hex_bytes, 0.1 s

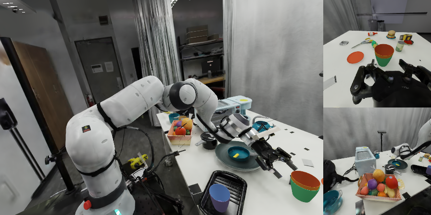R 455 530 440, 27 42 -87, -96 0 -29, 88. Camera 607, -5 31 95, 99 17 0

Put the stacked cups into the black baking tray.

8247FD855800800800000
